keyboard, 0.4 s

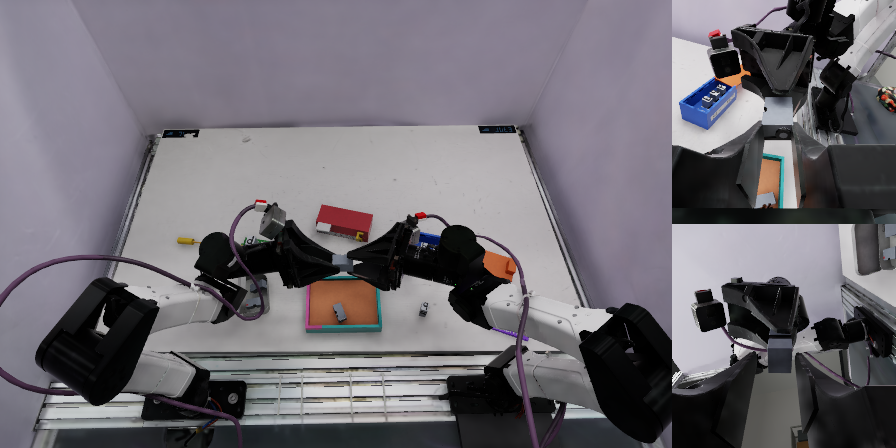R 20 658 367, -94 9 33, 0 96 -27, 36. L -20 658 364, 99 -15 7, 3 -27 -96, 26. Camera 881, -2 83 56, 100 2 0

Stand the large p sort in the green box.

R> d29 r15 s4 L> a32 f32 w22 k21 q9 j4 x26
